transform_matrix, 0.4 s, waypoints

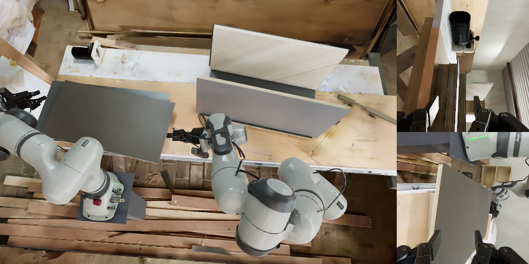R 229 115 126, 3 92 -40, -9 40 91, 52. L 444 835 41, 54 -84 2, 0 2 100, 53. Camera -193 -21 1274, 37 1 -93, 7 -100 2
right matrix: -0.995 -0.090 0.029 0.229 -0.009 0.400 0.916 0.115 -0.094 0.912 -0.399 0.126; gripper: 0.052
left matrix: 0.840 0.000 0.543 0.444 0.543 0.023 -0.840 0.835 -0.012 1.000 0.019 0.041; gripper: 0.053

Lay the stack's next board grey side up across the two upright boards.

right matrix: -0.999 0.000 0.035 0.233 0.033 0.376 0.926 0.127 -0.013 0.927 -0.376 0.062; gripper: 0.053
left matrix: 0.840 -0.001 0.543 0.444 0.543 0.023 -0.839 0.835 -0.012 1.000 0.020 0.041
